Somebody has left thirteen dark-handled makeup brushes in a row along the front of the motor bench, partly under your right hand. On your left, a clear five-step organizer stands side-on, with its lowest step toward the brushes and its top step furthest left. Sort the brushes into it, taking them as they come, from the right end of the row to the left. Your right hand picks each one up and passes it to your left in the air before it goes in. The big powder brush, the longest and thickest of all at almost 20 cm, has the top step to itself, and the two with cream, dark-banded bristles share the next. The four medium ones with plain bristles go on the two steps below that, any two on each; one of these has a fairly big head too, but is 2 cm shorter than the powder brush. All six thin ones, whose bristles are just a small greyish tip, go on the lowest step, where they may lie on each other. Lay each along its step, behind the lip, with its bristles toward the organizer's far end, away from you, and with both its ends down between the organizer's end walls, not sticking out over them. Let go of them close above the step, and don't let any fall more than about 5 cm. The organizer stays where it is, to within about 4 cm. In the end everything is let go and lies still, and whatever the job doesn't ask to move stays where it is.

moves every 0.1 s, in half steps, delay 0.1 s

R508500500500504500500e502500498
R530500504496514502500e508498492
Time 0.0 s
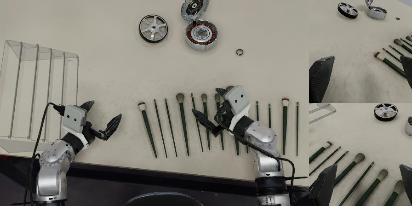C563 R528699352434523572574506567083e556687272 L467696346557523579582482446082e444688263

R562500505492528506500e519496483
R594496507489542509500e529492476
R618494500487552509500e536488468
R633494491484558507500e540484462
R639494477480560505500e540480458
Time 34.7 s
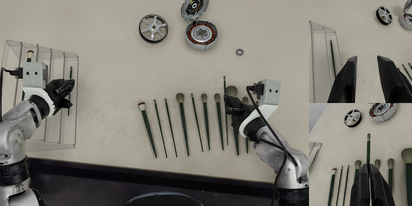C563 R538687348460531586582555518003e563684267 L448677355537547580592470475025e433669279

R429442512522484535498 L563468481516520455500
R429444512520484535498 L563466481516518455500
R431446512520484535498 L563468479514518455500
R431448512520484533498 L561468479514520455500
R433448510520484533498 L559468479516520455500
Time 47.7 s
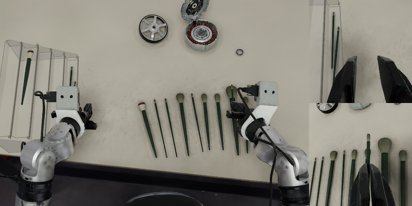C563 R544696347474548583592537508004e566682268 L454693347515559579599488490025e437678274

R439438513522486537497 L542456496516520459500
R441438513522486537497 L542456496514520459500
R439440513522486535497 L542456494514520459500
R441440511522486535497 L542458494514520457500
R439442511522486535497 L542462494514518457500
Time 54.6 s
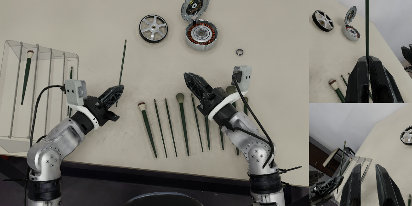C563 R516671353440497580555572543019e554687275 L477677350564515575566439456003e442682274

R554536495484516467500 L453532515488480539498
R556536495484516467500 L453532515488480541498
R556536497484516469500 L451530517488480541498
R558538497484516469500 L451532517488480541498
R558538495484516467500 L449534515486480541498
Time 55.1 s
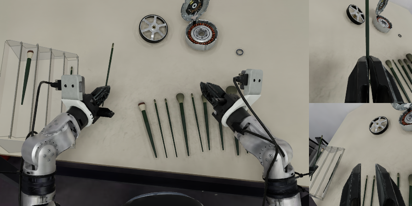C563 R527680351451523584575559528019e560684273 L469683353545539580587460471003e440678277

R560538495484516467500 L447536515486480541498
R558536495484516467500 L447534515486478541498
R560538495484516467500 L445534515488478541498
R560540495484516467500 L445534515488478541498
R560540495482518467500 L447534515486478541498
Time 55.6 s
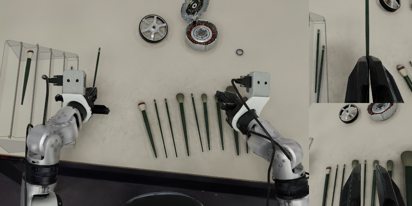C563 R538689350468543584590541514019e564681272 L459690356519557580598487486003e440675281

R564542495482520465500 L445532517486478541498
R564540495482518465500 L447532515486480541498
R560536497486516467500 L449530511488480537498
R548524501489514475500 L460520508492484528498
R542520500491512479500 L466516508495486524498
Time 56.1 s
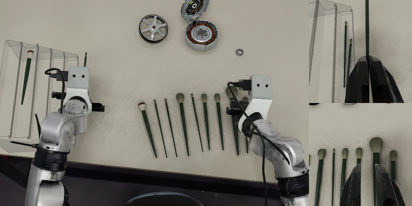C563 R548698348488560579598519501019e566679273 L450697359491567574599515498003e443672286

R540514500493510482500 L470510508495488522498
R540514500493510484500 L471508510497490520498
R536510502495510486500 L473506509497490516498
R532508502497510486500 L478504507497492514498
R528504502499508490500 L484500505499494510498
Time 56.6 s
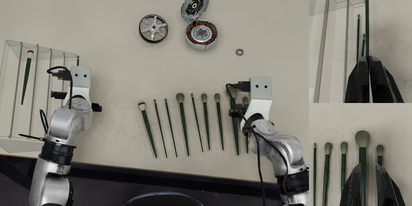C563 R552702347498565576600508496019e566679273 L445701360478568570596528503003e445671288

R528502502499508490500 L484500505499494510498
R528504502499508490500 L484500507501492510498
R530504502497508488500 L482500507499492512498
R526500503498508492500 L484496507502494508498
R522498503500506494500 L488494505502496506498
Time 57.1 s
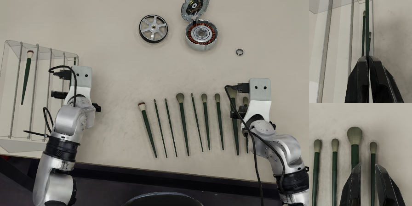C563 R555704347503567574600502494019e566678274 L443702360471568567594535506003e447670289

R520496503502506496500 L494494504
R518494503 L494492504
R518494503 L494492504
R516494503 L494492504
R514494503 L496492504
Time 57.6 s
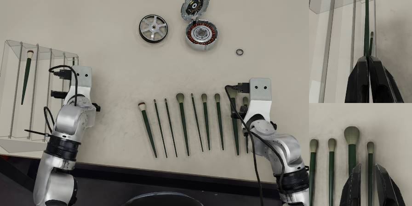C563 R556704347505567574600500493019e566678274 L443702361469567567593536506003e447670290

R512496503 L496494504
R508498500 L498498502
R504500500
hold
hold
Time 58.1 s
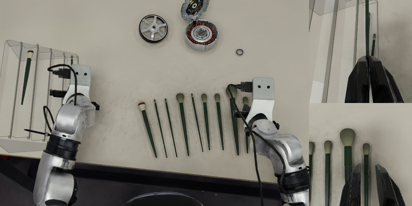C563 R557703347507567574600500491019e566678274 L442701361468567568593537507003e447670290

hold
R500510500 L498508500
R500518500 L496516500
R498536500498502500500 L490534499
R494552498 L486548499
R494550498 L486546499
R496542500 L488538499
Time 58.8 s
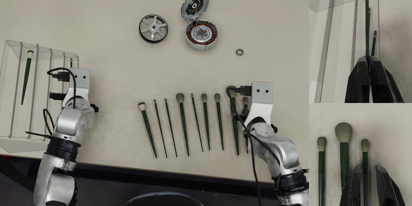C563 R558709347508567574599500489019e565680272 L441706362468566568593536508003e447671289

R494528500 L494528498
R494520500 L496522498
R494512500500498502481 L498514496498502500514
R494508500500498502481 L498510496498502500508
R494506498500498500493 L498508496
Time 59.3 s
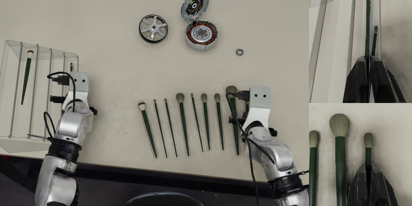C563 R558714347508566574599500489008e565681271 L440710362469566568593536508008e447671289

R494506498498498500494 L498506496
R494506498498498500494 L496506496
R492506496 L498504498
R492494498 L502488498
R494484498 L506476498
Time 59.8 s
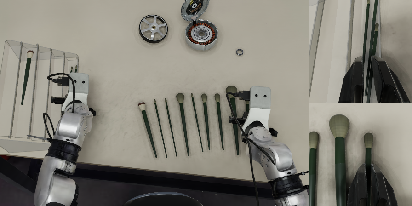C563 R558714347509566575599500489008e565681271 L439711362469567568593537507011e447672288

R486464499502496506494 L518456497500502494515
R482442503507496512494 L528442496503504486515
R467434510515492523494 L538442494509510474509
R453438511518488529494 L545450490512516465500
R447442513520488533494 L547458487514518459500
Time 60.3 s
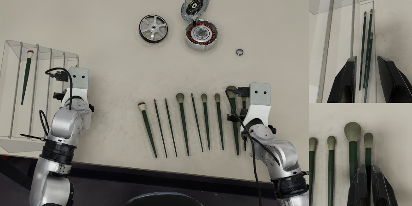C563 R554707347501565576600507493007e565681272 L443702360476567571596529504025e445671287

R443442511520486537494 L549460487514520455500
R443442511520486537494 L549460487514520455500
R445444509522486537494 L547458487514520455500
R443444509522486537494 L549458487515520453500
R445442509522486537494 L547456487515520453500
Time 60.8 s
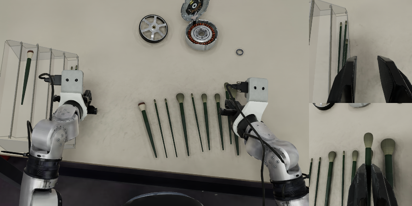C563 R541697349477551583595532506007e564682271 L452695357507562578600499492025e439674282

R445442509520486537494 L545456486514520455500
R445442509522486537494 L543456484516518455500
R445440511522486537494 L541456484516518455500
R445438511522486537494 L541454484516518455500
R445438509522486537494 L543452486515520453500
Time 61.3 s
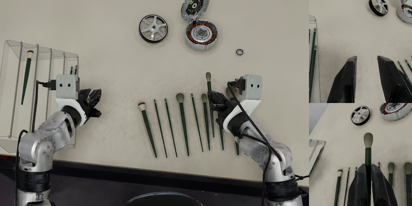C563 R529687351457531585582554521007e560685272 L461687354536547581593470477025e437676277

R448442507520488537494 L543454484515520453500
R448442507520486537494 L541454484515520453500
R445444509520486535494 L539458482514518455500
R444446507520486535494 L539456482514518455500
R446448507520486533494 L539456482514518455500
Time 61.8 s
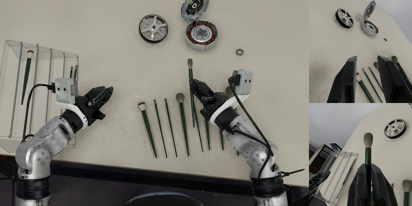C563 R517676353444505583561570537007e554687274 L471679351559524577574446460025e438679274

R446448507520486533494 L539454482515518453500
R446448507520484533494 L535456482515518453500
R446450505520484533494 L533458482512518455500
R450454503518486531494 L529462484512516459500
R462466502513490523494 L521472487508512468500
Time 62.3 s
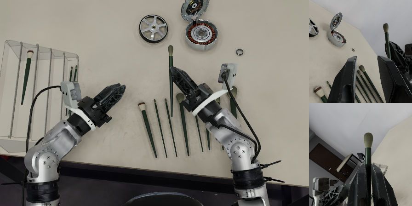C563 R505666355438478575537576552007e546688278 L480671347572495569548431445025e442683272

R468470500511492519494 L515476489507510474500
R470472500511492515494 L515480491505510476500
R470472500511492515494 L517482491505510476500
R472476498509492513494 L515484491503508480500
R476478497507494510494 L513486491503508482500
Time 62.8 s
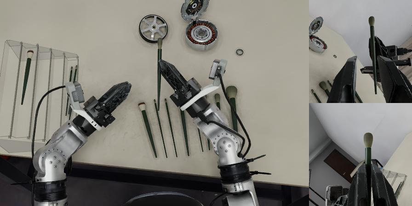C563 R500661356438465571524577559007e541688281 L484667346575479563532428439025e445685273

R480482497508494506494 L508490492503506486500
R480482497508494506494 L508492494503506488500
R478480497508494508494 L508490492503506488500
R476478497507494510494 L510490493501506486500
R480482497506494508494 L510490495503504488500
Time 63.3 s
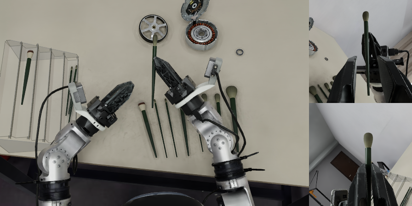C563 R497659356439459568518576562007e538688282 L485665345575472560525427436025e447686273

R484486495504496504494 L506492496501504490500
R488488493 L502496496500502494500
R488488493 L502498496
R488488493 L502496496
R488488493 L502496496
R490490493 L502498496
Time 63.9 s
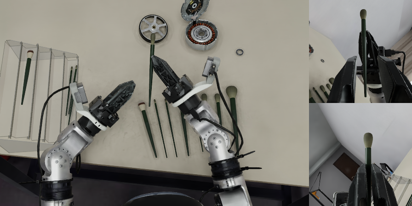C563 R496658357440457567516576563007e537687283 L486664344574469559522427435025e448686273

R494492496
R498494498
hold
hold
hold
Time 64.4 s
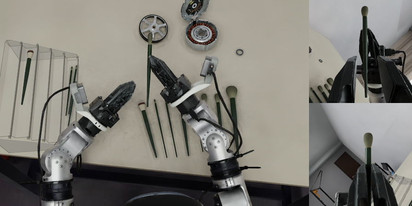C563 R495657356439456566516575564007e537687283 L486664344574468559520427435025e448686273

hold
L510502501
L520504501
L538508504
L550514509
L546512506
L536510506
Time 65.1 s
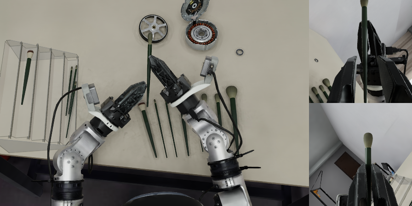C563 R495656356439456566515575564007e537687283 L493665344574467558518426435025e452687273

L520504505500500504474
L510502505500500504474
L504502504500500504487
L504500502502500502495
L504500502502500502495
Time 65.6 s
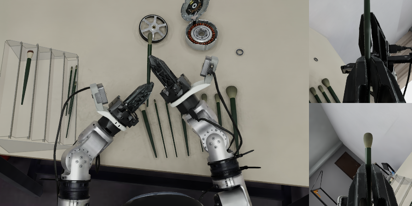C563 R495656356439456566515575564007e537687283 L496666345574468559519426435005e454688273

L504500502502500502495
R500502502500500500522
R498502500500500498522
R498502500500500498515
hold
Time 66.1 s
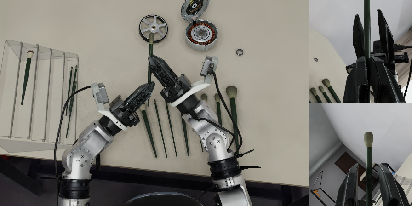C563 R495656356439456566515575564027e537687283 L497666345574468559520427435005e454688274

hold
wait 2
R510502499 L488498499
R520500497 L478496499
R536506496496502494508 L460500500495496510495
R548510497494504492508 L448504503493492518495
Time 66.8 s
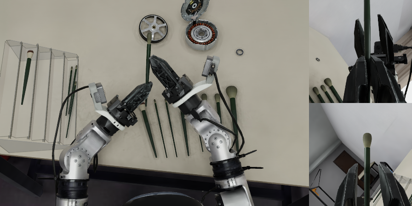C563 R496657356438458566517575564029e539687282 L495666345575469559522427435005e452687274

R550522497489508481500 L445512509491488528495
R544530496485510475500 L449520513488486533495
R542534496484512471500 L451524515488484535495
R544536498484512471500 L451522515488484537495
R544538498484512471500 L451522515488482537495
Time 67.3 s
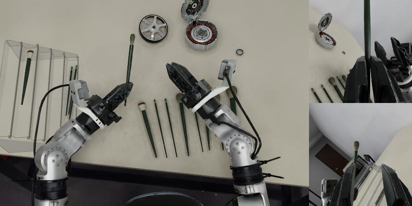C563 R506664355436477573536575555035e547687279 L483670348573493568545430444005e444684274

R546538498484512471500 L449522515488482537495
R546538498484514469500 L449524515488482537495
R546538498484514469500 L447524517488482539495
R546538498484514469500 L445524517490482540495
R548538499484514471500 L445528517488482541495
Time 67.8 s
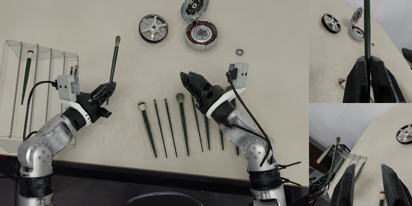C563 R515673354441503580560568542035e554686277 L473675351562520576570443457005e439679275

R550538499484514471500 L443530517488480541495
R550540499484514471500 L443530519486480541495
R552540499484514469500 L441530519488480541495
R552540499484514469500 L439530517486480541495
R550540499484514469500 L437532517486478541495
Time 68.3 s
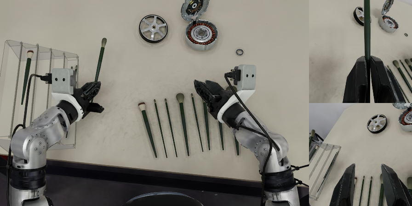C563 R525682354452526584579555528035e559683276 L463681355543543580589465471005e436674279

R550540499484514467500 L437528517488478541495
R550540499484514467500 L437528517488478541495
R550540499484516467500 L435528517488478541495
R552540499484516467500 L433528516488478541495
R554542499484516465500 L433526516488478543495
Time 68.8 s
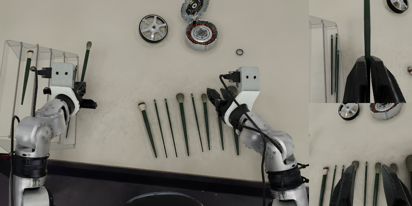C563 R534691353468547582592536515035e562680276 L452687359517559579599492485005e437669283

R556540501484516465500 L433524514488478543495
R552538501486516469500 L437522513488480539495
R542528500489512477500 L451518509491484528495
R538522500491512481500 L458514508493486524495
R534518502493510484500 L462510508495488522495
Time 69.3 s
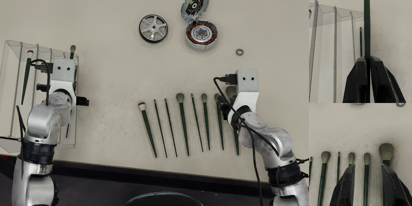C563 R542699352487560579599515505035e563679278 L442692361491567574598518496005e439666287

R534516502493510486500 L466506508497488520495
R530514502495510488500 L468504506499490516495
R528510502495508488500 L472502506499490514495
R522506501496506492500 L478496507499492510495
R522506501496506494500 L478496507499492510495
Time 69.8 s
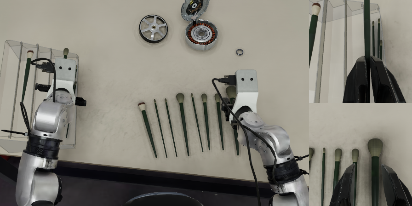C563 R546702352495565576600505502035e563678279 L438695362479568570596529500005e441665289

R524506501496508492500 L476498505499492512495
R526508501497508490500 L476498505499492514495
R522504501498508494500 L480496505499494510495
R516502503 L484494503502496506495
R514498503 L488492503
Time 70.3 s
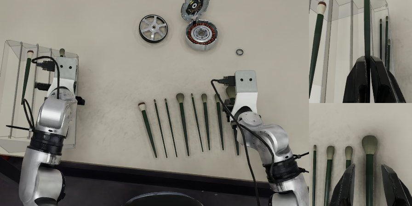C563 R548704352500567574600500500035e563678279 L435696363472568568593536502005e442664290

R512498503 L492490504
R510496503 L490492501
R510496503 L490492501
R510496503 L492494502
R508496502 L494494502
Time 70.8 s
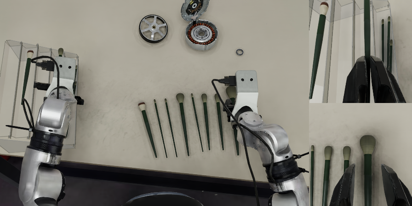C563 R549704352502567574600500498035e563678279 L435696363472567568593537503005e442664290

R504498500 L496496502
hold
hold
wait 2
R500510500 L496508500
R500520500 L494516500
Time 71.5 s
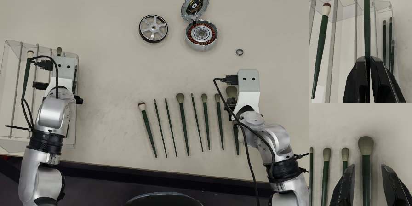C563 R550703352502567574600500497035e563678279 L434695363471567569593537504005e442664290

R498538498 L490530499
R494554496 L488548495
R496550498 L488548495
R496540500 L492540498
R496530500 L496530498
